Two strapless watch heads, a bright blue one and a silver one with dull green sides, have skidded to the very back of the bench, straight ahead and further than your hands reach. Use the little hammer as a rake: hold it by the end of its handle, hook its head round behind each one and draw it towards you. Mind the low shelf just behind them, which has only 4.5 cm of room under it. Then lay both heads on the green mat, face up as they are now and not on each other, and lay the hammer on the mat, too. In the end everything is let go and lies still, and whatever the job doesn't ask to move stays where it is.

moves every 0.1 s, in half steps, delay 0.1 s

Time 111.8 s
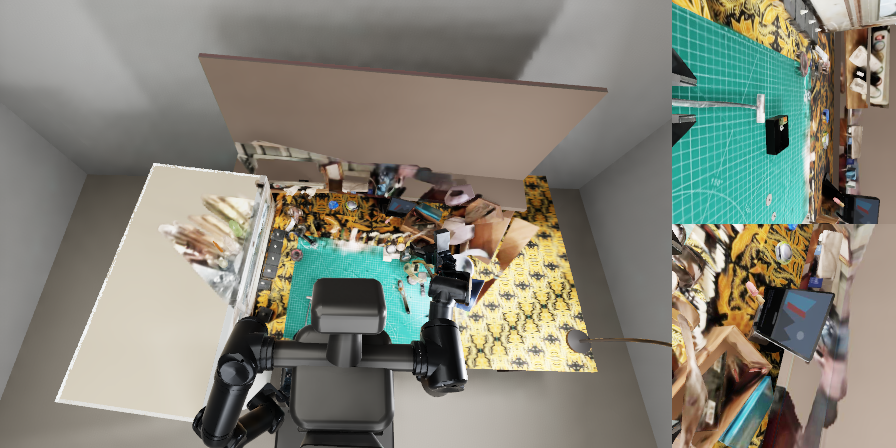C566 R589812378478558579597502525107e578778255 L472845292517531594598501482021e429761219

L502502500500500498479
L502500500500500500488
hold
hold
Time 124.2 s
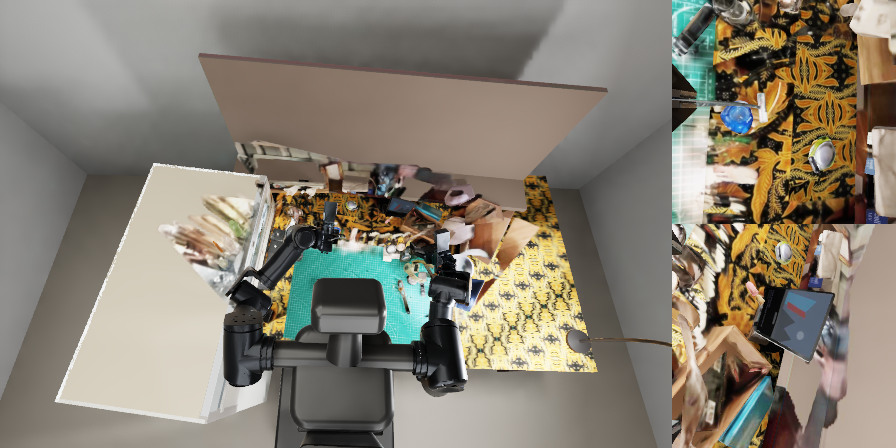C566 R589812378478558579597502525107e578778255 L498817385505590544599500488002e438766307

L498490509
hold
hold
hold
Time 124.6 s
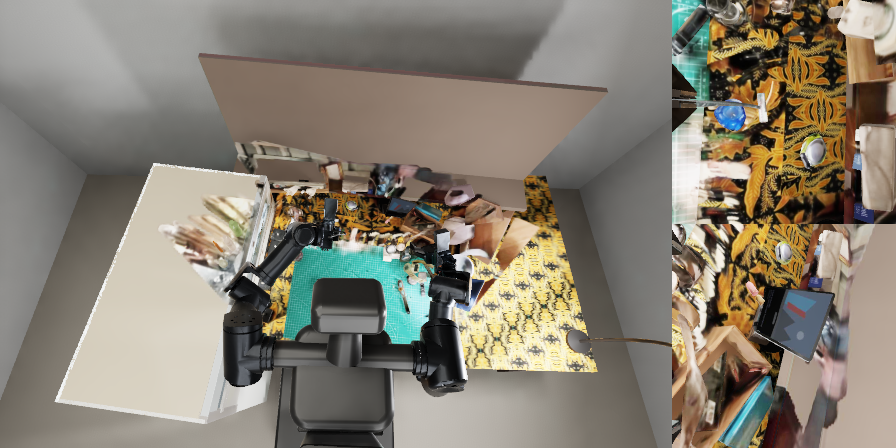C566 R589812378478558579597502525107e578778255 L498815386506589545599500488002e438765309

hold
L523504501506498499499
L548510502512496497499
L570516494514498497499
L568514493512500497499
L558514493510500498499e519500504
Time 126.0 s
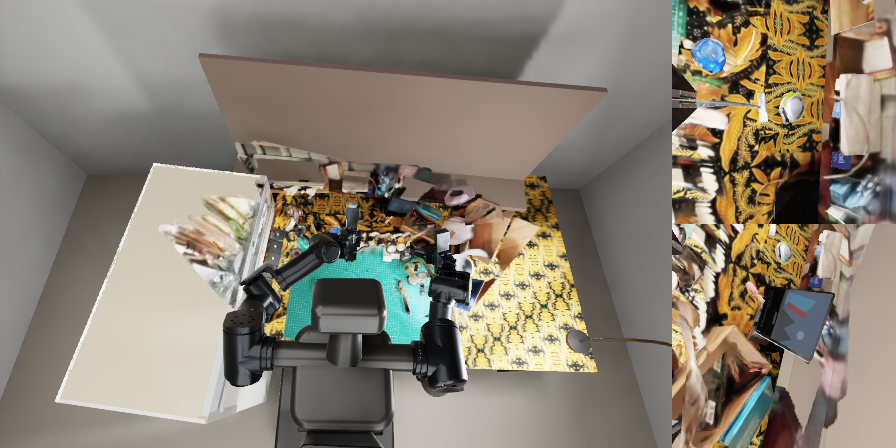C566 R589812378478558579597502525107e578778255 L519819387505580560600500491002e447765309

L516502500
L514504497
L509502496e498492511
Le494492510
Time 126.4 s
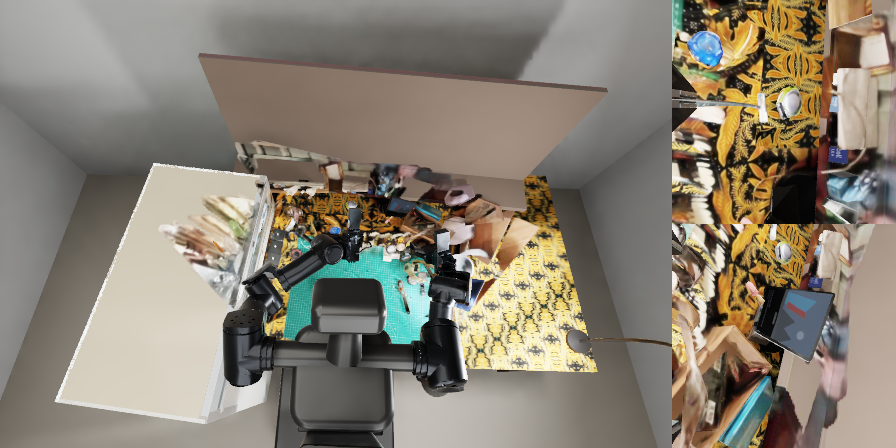C566 R589812378478558579597502525107e578778255 L521819387506579561600499492002e448765309

L497500503
hold
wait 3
L497502523502500502499
L496504546
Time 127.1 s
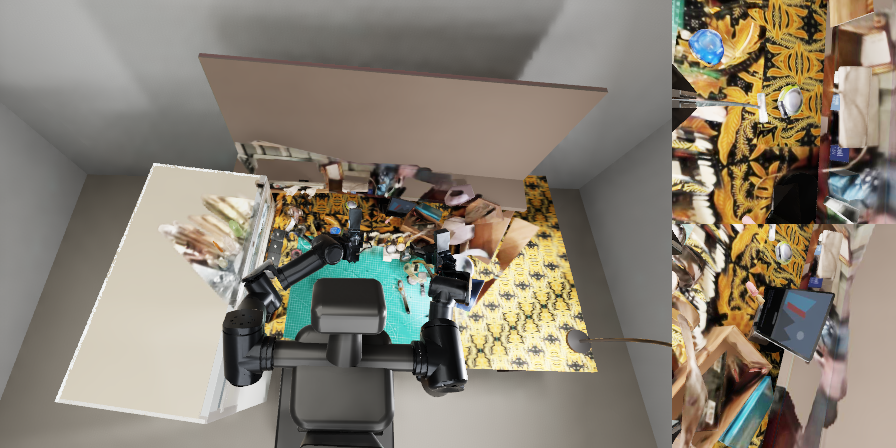C566 R589812378478558579597502525107e578778255 L521820388506579561600500491002e448764311

L494504565504498499499
L494504573
L493504559504500501499
L493502561e522464536
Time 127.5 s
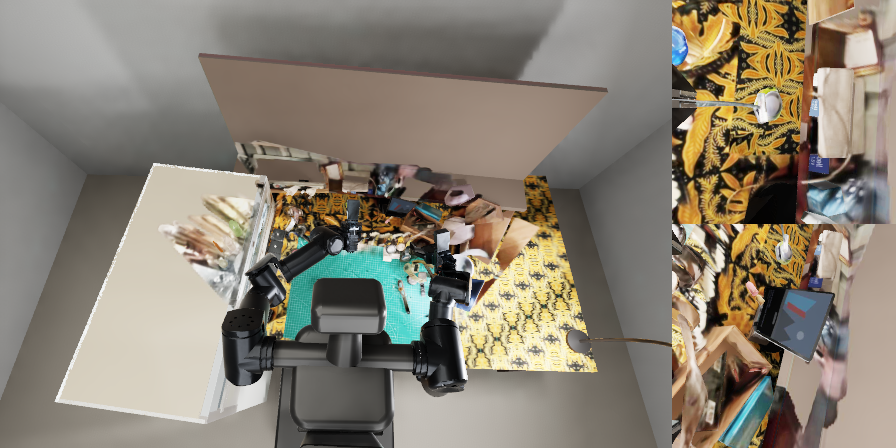C566 R589812378478558579597502525107e578778255 L520822400506578563600500492002e452760316

L496506566e531456538
L493500553
L496504536
L498520529
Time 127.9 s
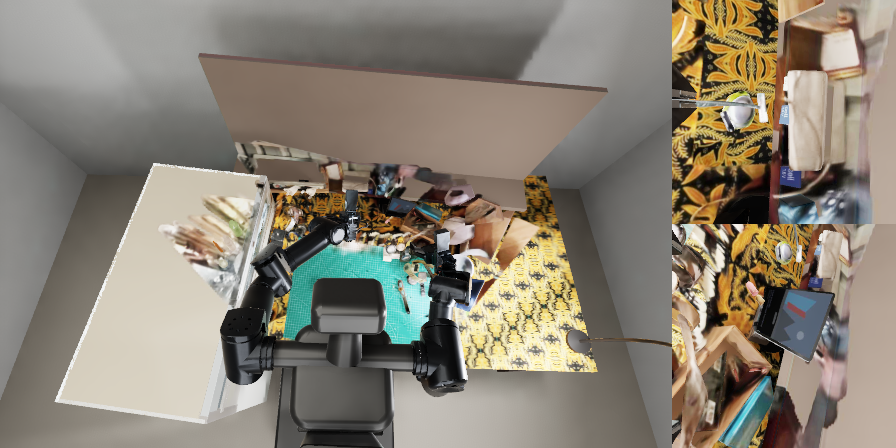C566 R589812378478558579597502525107e578778255 L519823411506577564600500491002e457753322

L498526519
L500524508
L502512491497500503499
L502498481495500505499
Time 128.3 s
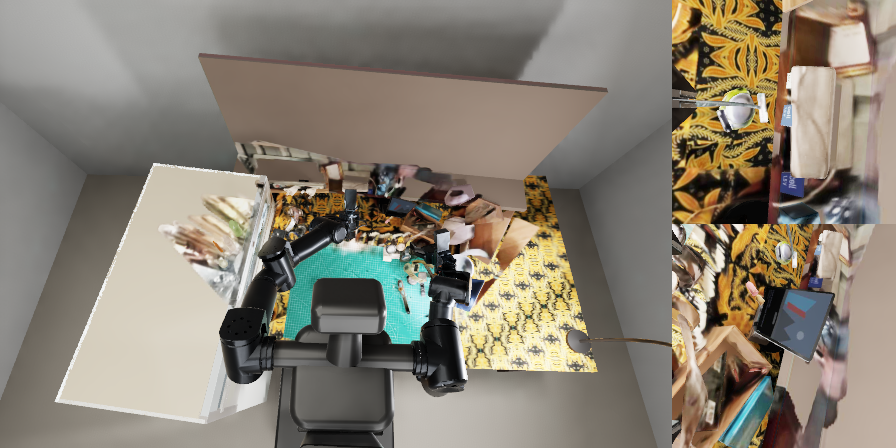C566 R589812378478558579597502525107e578778255 L519828413506578563600499492002e461749325

L512490462486498501499
L515488449480498500499
L517488441482498500499
L516488435485498499499
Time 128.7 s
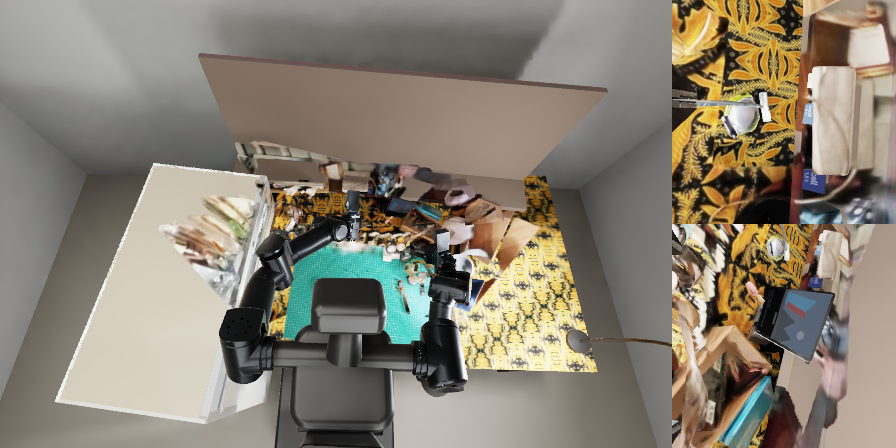C566 R589812378478558579597502525107e578778255 L520826406502583555600501494002e458749325

L516494427489500498499
L516496427491500498499
L514498425491500498499
L514496427493502497499
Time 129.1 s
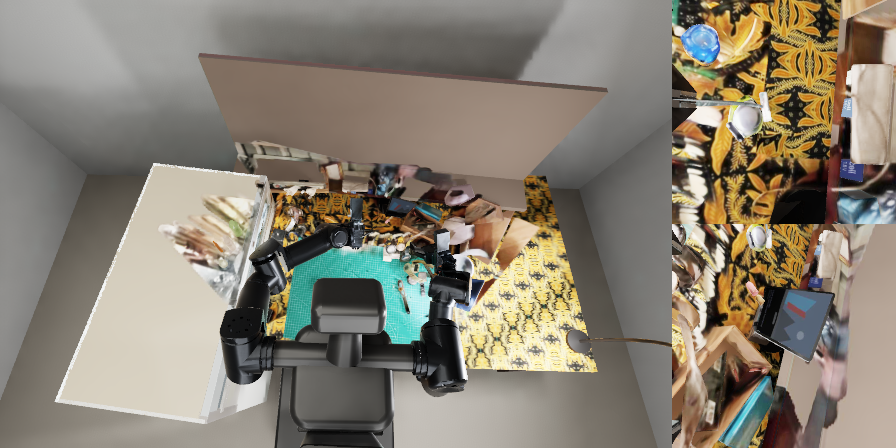C566 R589812378478558579597502525107e578778255 L522824392501587549600501495002e453753323

L510498455
L509500459496500499499
L507498457e485504495
L510500463e485500499
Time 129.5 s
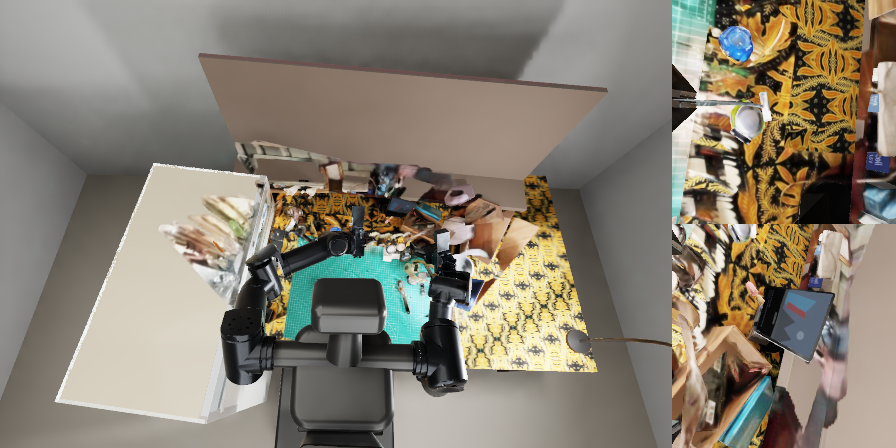C566 R589812378478558579597502525107e578778255 L523823383501589547600501496002e450756320

L504484489
L502468508
L504458518
L502458518
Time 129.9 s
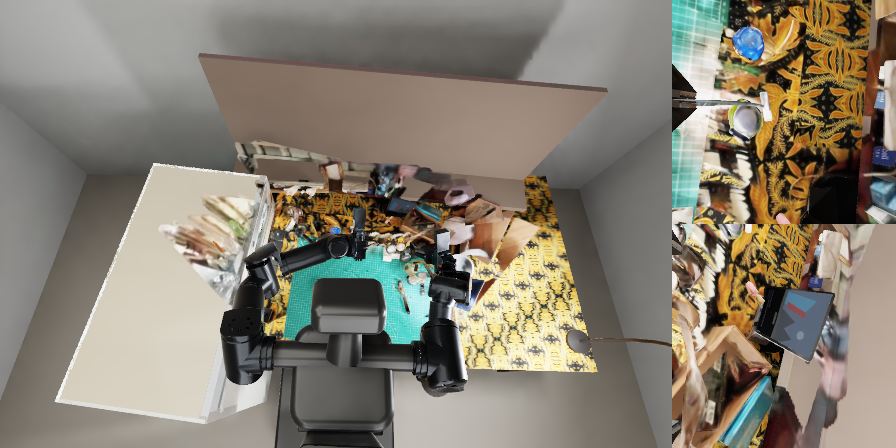C566 R589812378478558579597502525107e578778255 L524820380501589546600501495002e448755321

L503472512
L501488506e496490509
hold
hold
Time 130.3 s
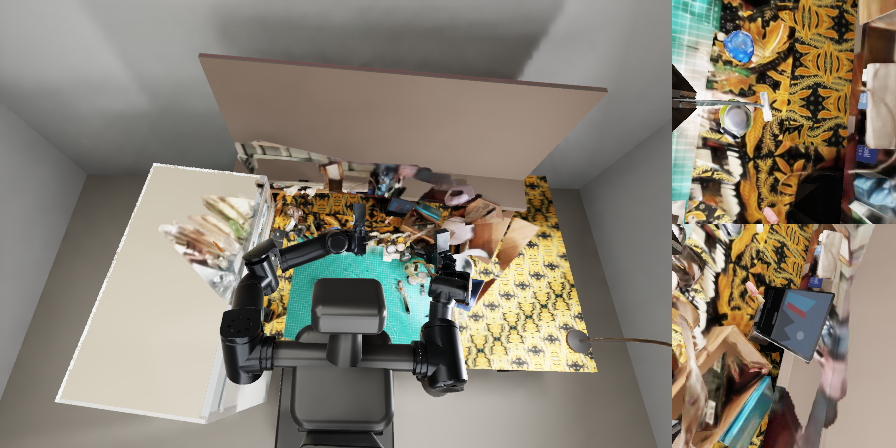C566 R589812378478558579597502525107e578778255 L524816383501589546600501495002e448753322

L503498497
L503498497
hold
hold
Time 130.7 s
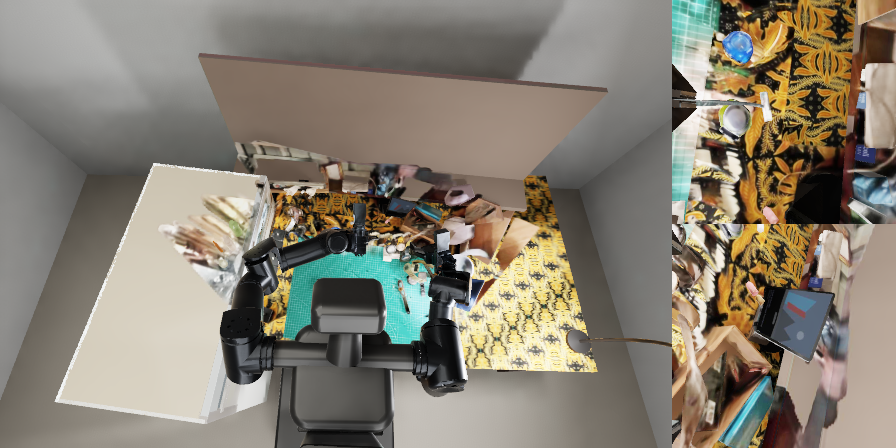C566 R589812378478558579597502525107e578778255 L524816382502589546600501495002e448753322

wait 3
L505498495500504498499e501504496
L519492483499510496499e505518485
L528484471501514496499e509536467
L527478465505516497499e514550452
L509478469508514498499e513558438
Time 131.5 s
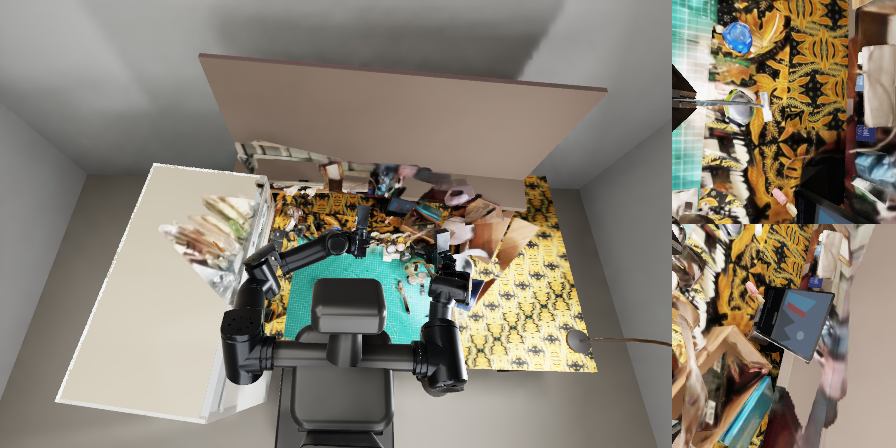C566 R589812378478558579597502525107e578778255 L527813379506588548599500487002e448757319

L479486478506508501499e511560430
L450496487505500505499e508556426
L431508493504494509499e507548431
L431514493502492510499e505536441
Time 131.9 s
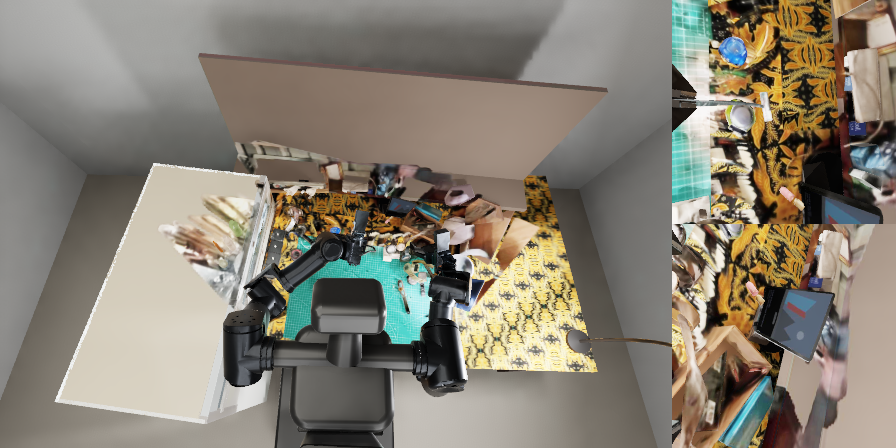C566 R589812378478558579597502525107e578778255 L521810377505584554598506481002e450767307

L451512493499492506499e504522462
L478506495e502510483
L498502498
hold
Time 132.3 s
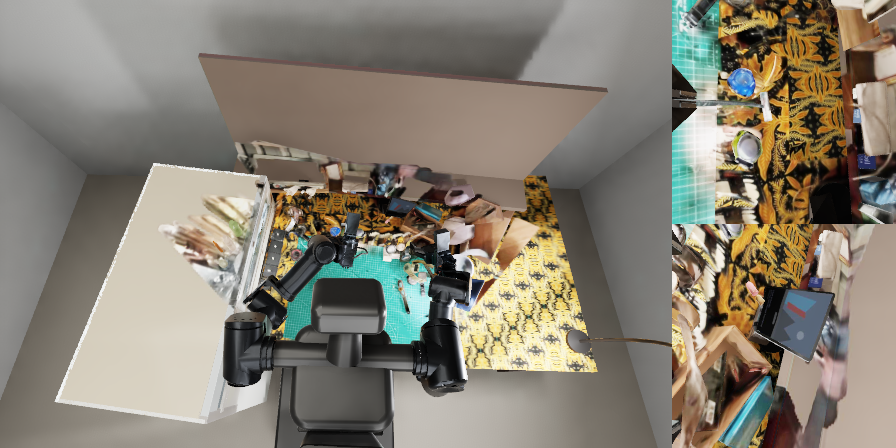C566 R589812378478558579597502525107e578778255 L513812376500584554598510485001e451771299

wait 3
L500504498e499502496
L501508496501500496499e499506488
L507512494504500491499e499512476
L508514492505498487499e498516464
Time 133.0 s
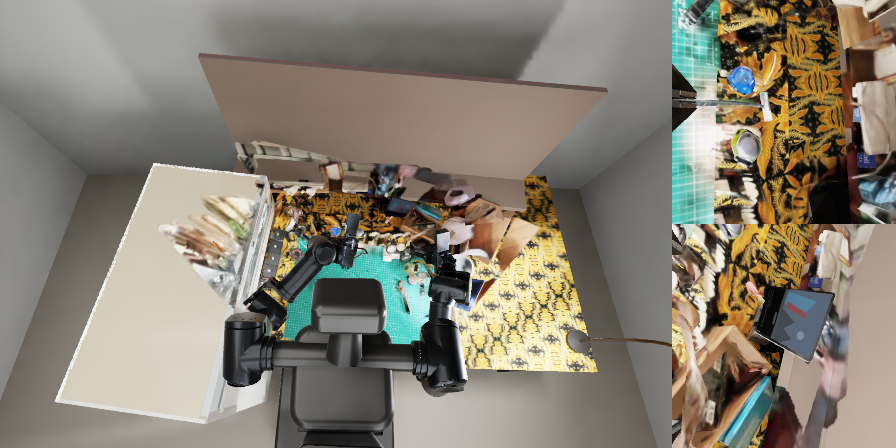C566 R589812378478558579597502525107e578778255 L514813376501583555598509485001e451772298

L508518488507498484499e498520453
L505518487508498482499e497522441
L502518483512498479499e495524431
L496516484514498478499e495522421
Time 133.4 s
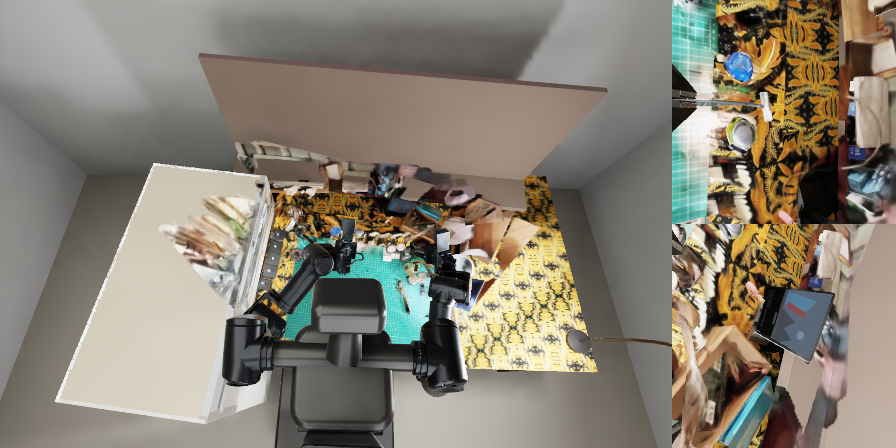C566 R589812378478558579597502525107e578778255 L515815375510579561599498486001e450776288

L487514480514498482499e495520415
L477508481517498484499e494516411
L472502478517502486499e495510407
L463500473518502490499e495504405
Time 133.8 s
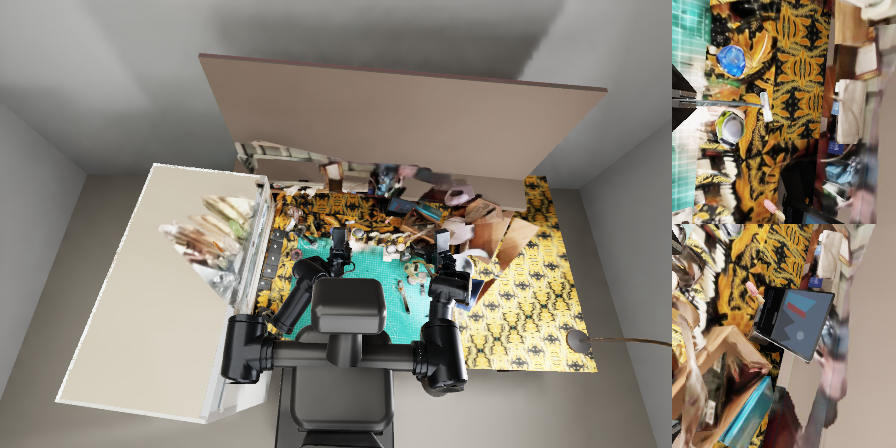C566 R589812378478558579597502525107e578778255 L512817373520568570598488485001e449779272

L456494469517504494499e495500405
L453494463516506496499e493494407
L450490462516508500499e494488411
L450490458513510505499e495484415
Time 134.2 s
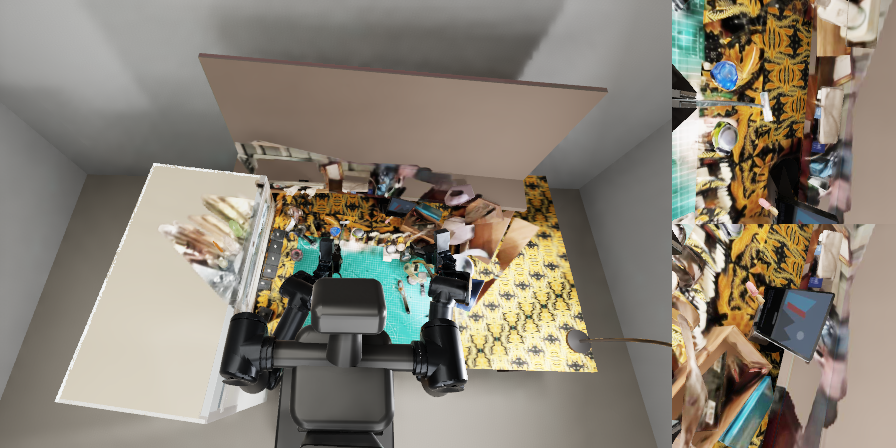C566 R589812378478558579597502525107e578778255 L504815368525557578597487478001e448779254

L453490457510510506499e495482423
L458490460510508508499e495480433
L463492461508508508499e495480442
L471496463504508507499e497482451
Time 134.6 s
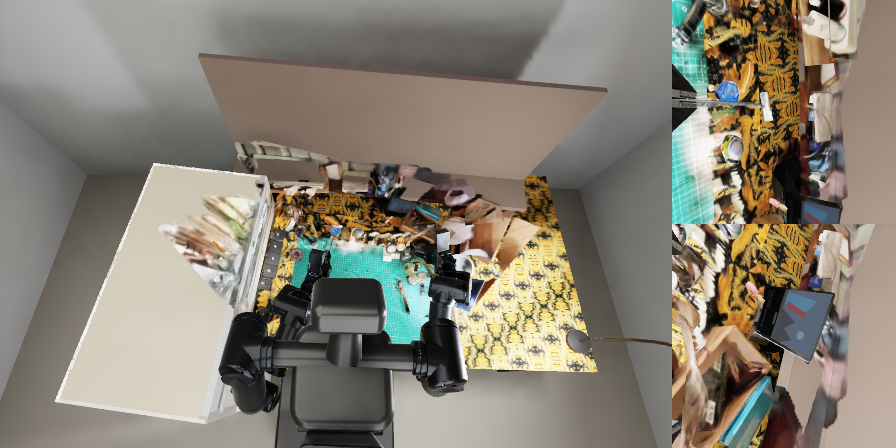C566 R589812378478558579597502525107e578778255 L495812361528552581595495470001e447776240

L476496475501506506499e498486466
L486496485501504504499e500492480
L494496493e498496492
hold
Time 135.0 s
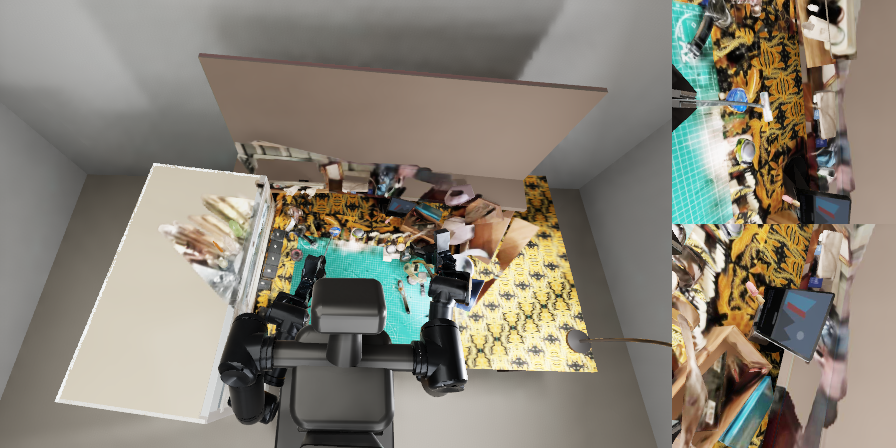C566 R589812378478558579597502525107e578778255 L491812356529552580594499466001e447774234

hold
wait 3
L500502500e500498498
L495510497502498500499e500496492
L490524490504496499499e500492482
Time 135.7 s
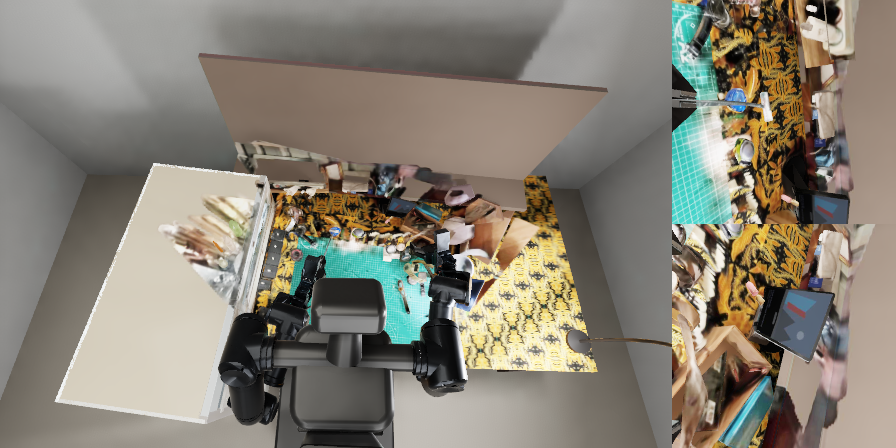C566 R589812378478558579597502525107e578778255 L491811356529551581594499466001e447773233

L481542480504494499499e500486471
L477550470503492497499e500482465
L470556460503490497499e501478461
L464558451504488499499e501476459
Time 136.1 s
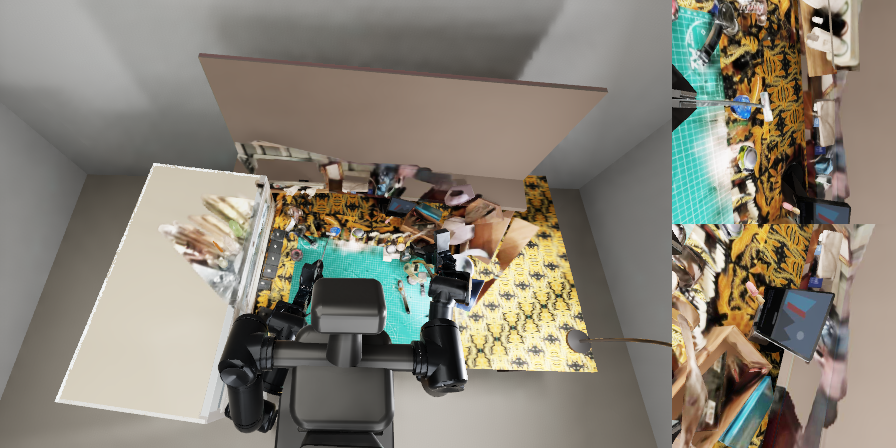C566 R589812378478558579597502525107e578778255 L487817353527546585595499470001e447770228

L462560441502488500499e501472457
L460556433504488499499e503472456
L459550427504488499499e503470458
L459546425502488502499e501470461
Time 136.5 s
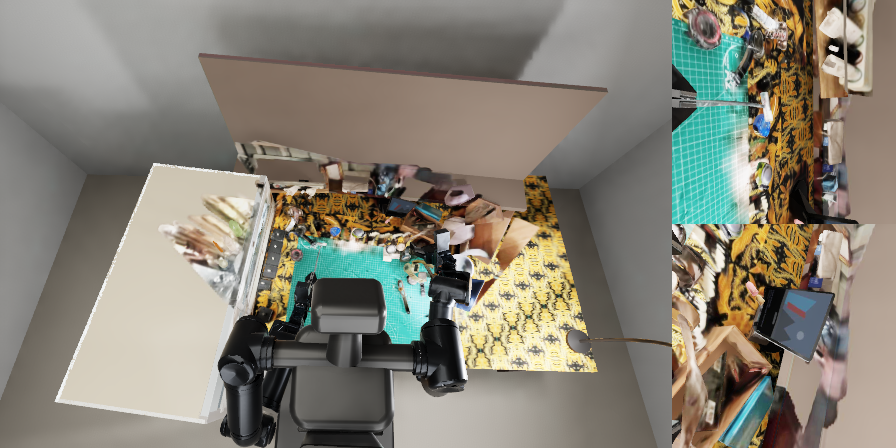C566 R589812378478558579597502525107e578778255 L480826342520541589598499478001e447765220

L462536431502490502499e501474467
L468528438502492500499e502476473
L475522450500492500499e501482479
L483516469e501490487
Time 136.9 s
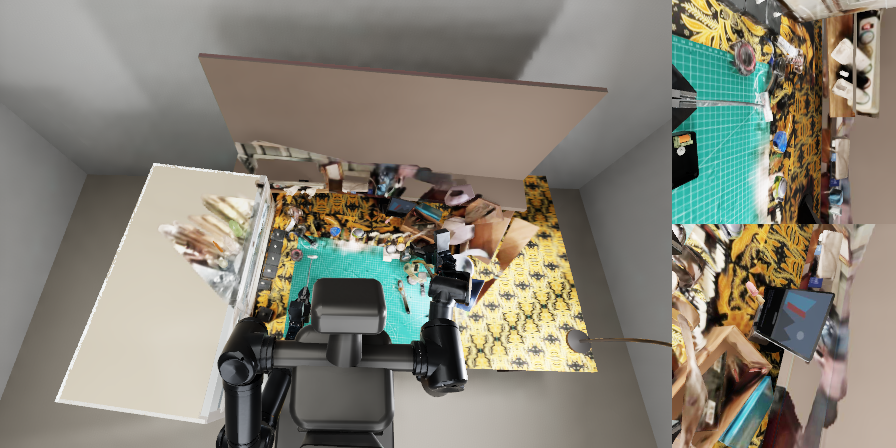C566 R589812378478558579597502525107e578778255 L474832330514538592599500485001e447761214

L493508485e501496496
L497504497
hold
hold
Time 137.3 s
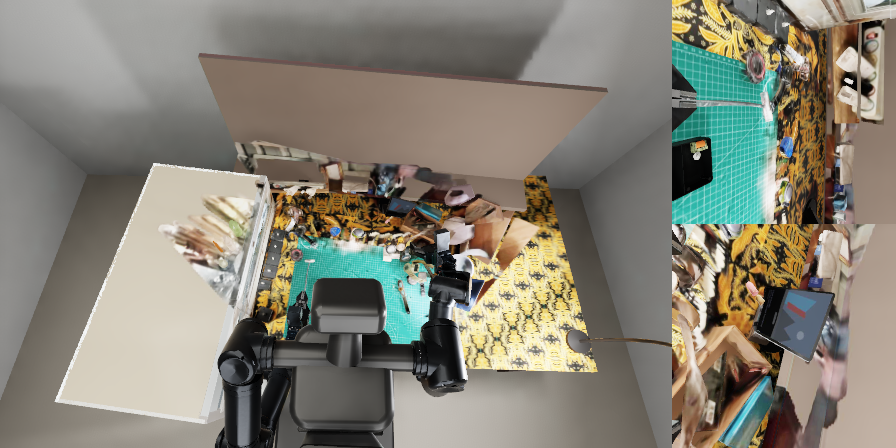C566 R589812378478558579597502525107e578778255 L472833327513538592599500486001e447760213

hold
L500522498
L500536500
L498530502e464518524
L499524504e453518527
L507522503
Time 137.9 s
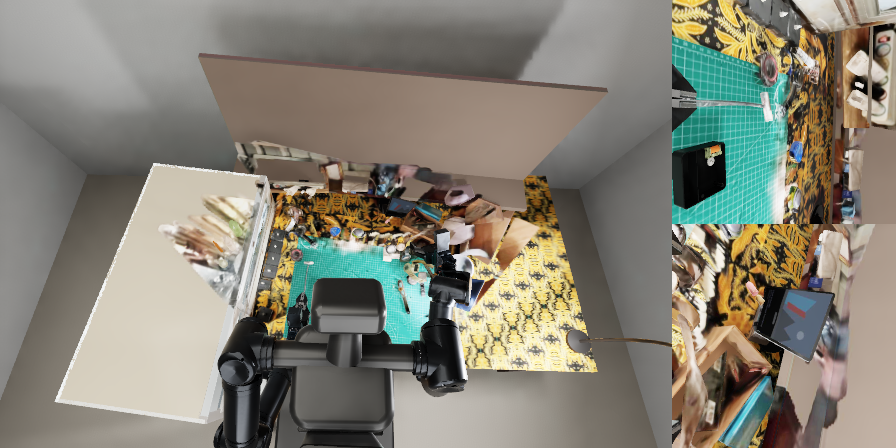C566 R589812378478558579597502525107e578778255 L471838327511539592599500488001e444762216

L506522501
L502518502e468512524
L502514502e457512526
L507512503
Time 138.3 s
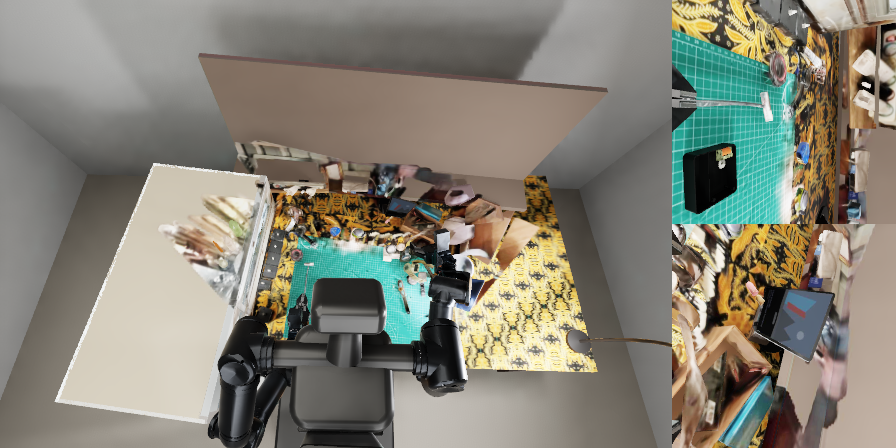C566 R589812378478558579597502525107e578778255 L471843327511539591599500488001e439764220

L507512503
L502516502e475510524
L502512502e467508526
L504508499498504502519
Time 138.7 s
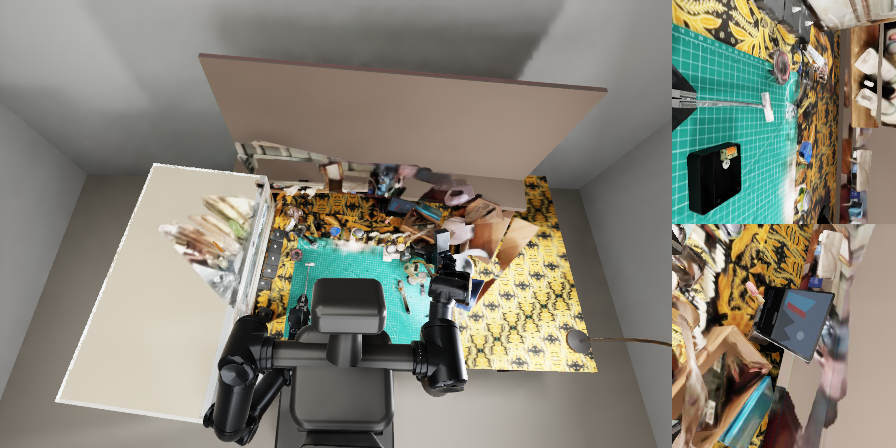C566 R589812378478558579597502525107e578778255 L472845327512538592599500487001e435766223

L504504499498502500519
L502502500500500500516
L502500500500500500505
hold
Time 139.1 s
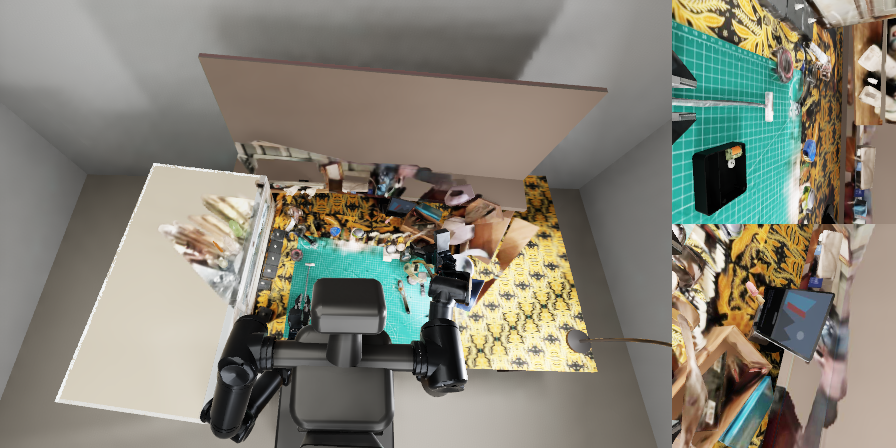C566 R589812378478558579597502525107e578778255 L472846327512539591599500487019e432766225

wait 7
L500492498e502496491
L499470488501498496500e509482469
L490444476500492492500e520464442
L476424466501490494500e528444422
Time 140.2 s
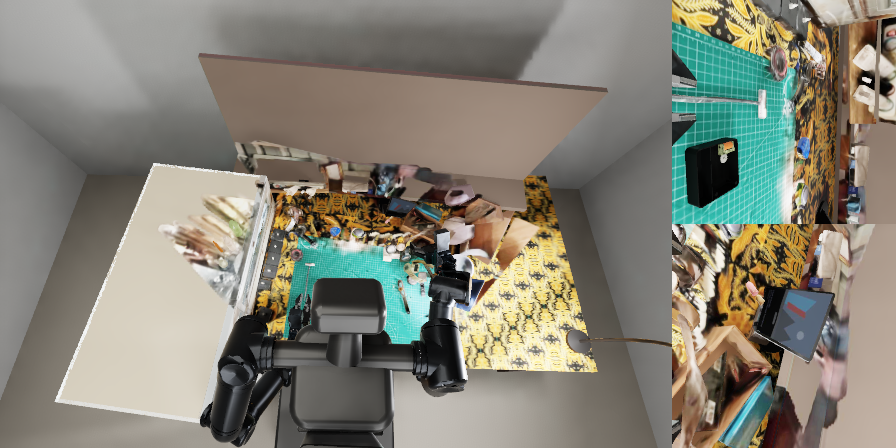C566 R589812378478558579597502525107e578778255 L472841326513538592599498487020e434764221

L457408463502488498500e530426413
L436404461500488502500e530416415
L430408464499490504500e528414426
L436424469498490509500e524426443
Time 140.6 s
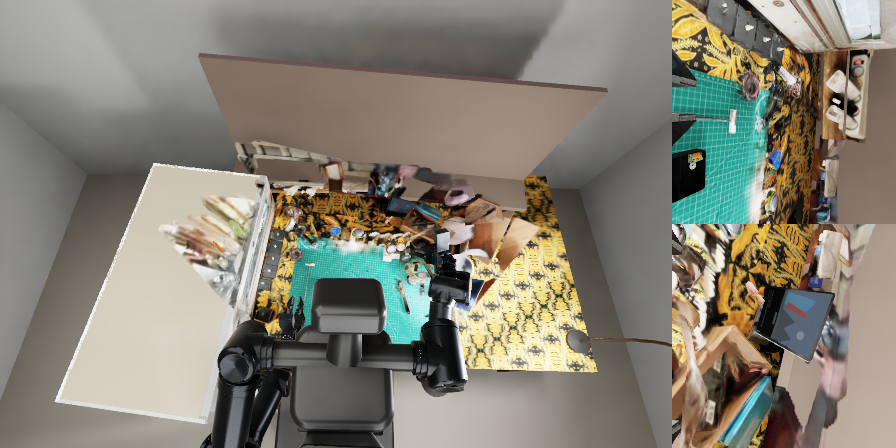C566 R589812378478558579597502525107e578778255 L465823320507537593600497493020e439751206

L456452479499494506500e515450466
L481482488e507478486
L493498495
hold
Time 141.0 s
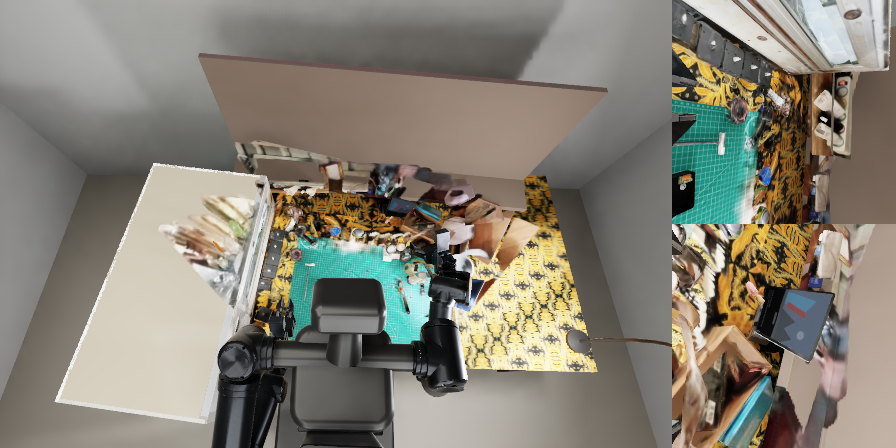C566 R589812378478558579597502525107e578778255 L458815317503537593600500497020e442742200

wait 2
R476502501496500499500
R452502505491500498500
R428498510489498498492e504500520
R423496511489498496492e510500524
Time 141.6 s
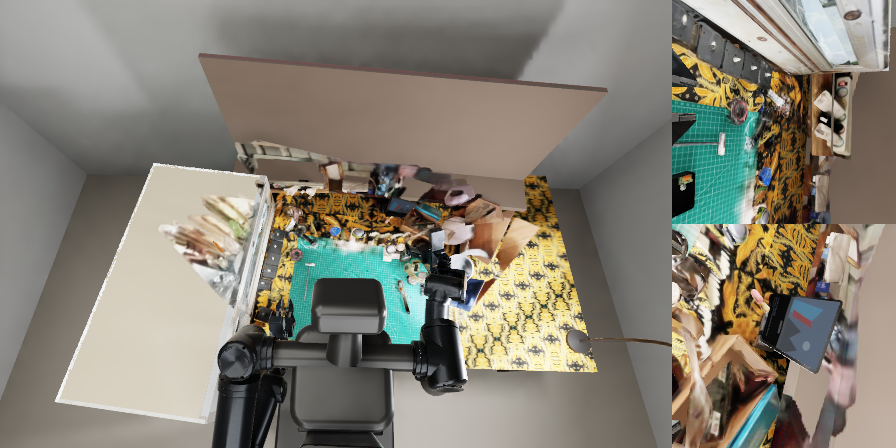C566 R583813378480562576597502524106e577778257 L458815316503537593600500497020e442742199

R426496508488498494494
R422496509489498496493
R419496512489498496495
R417496513489498496500e486500546
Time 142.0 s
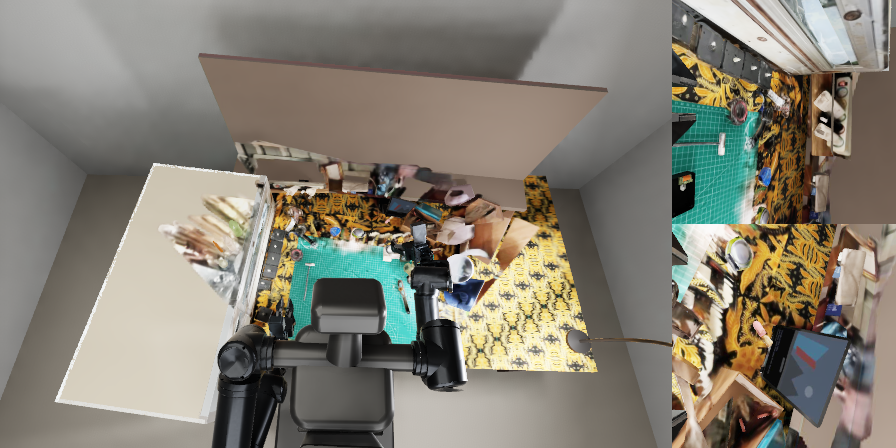C566 R569814378482570569597501524096e576778262 L458815316503537593600500497020e442742199

R447492512494498499500e501498531
R453492511493498497495
R444498508491500496495
R416498511489498498500
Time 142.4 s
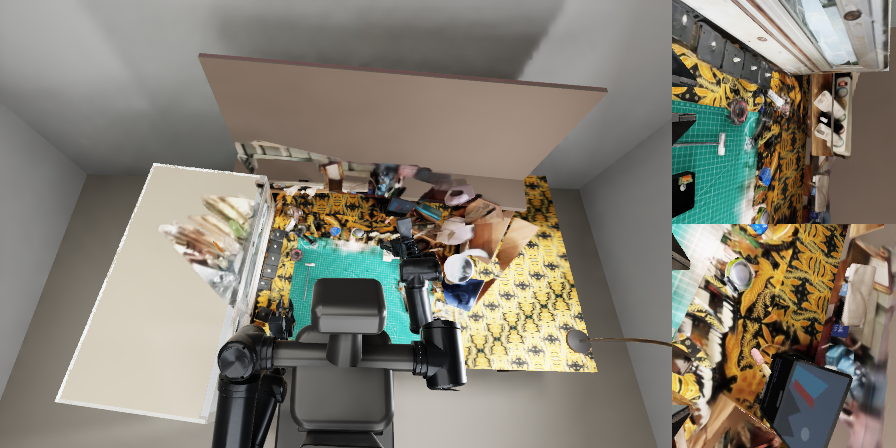C566 R558814379484575564597501524092e573778269 L458815316503537593600500497020e442742199

R447496510494498499500
R445498512494498499494e484494536
R441506509489500496494e474492547
R423504513487498497500
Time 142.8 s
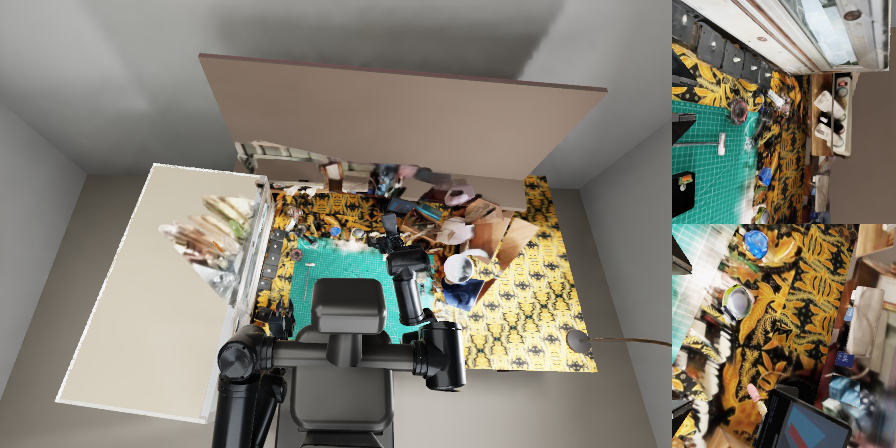C566 R546815381485580559597501524087e567778276 L458815316503537593600500497020e442742199

R449498511493498497500
R460514521491498498500
R463538529487500497500
R458544534487500497500
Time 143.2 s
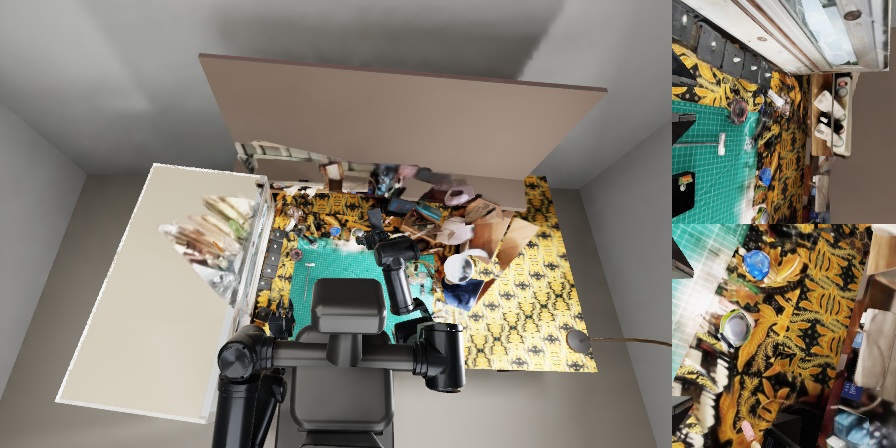C566 R536818383486584552597501524084e562775285 L458815316503537593600500497020e442742199

R475546536491500496494
R488546536491500496494
R494540530493500497500
R496530526495500497500
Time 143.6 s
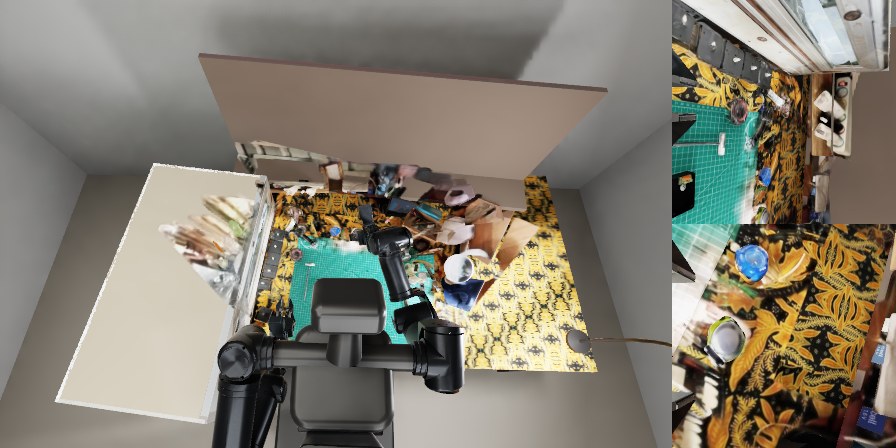C566 R531828389488588545597501524079e562771295 L458815316503537593600500497020e442742199

R496522517e517484531
R497518515498500498500e521484528
R509518514
R503514512498500498500
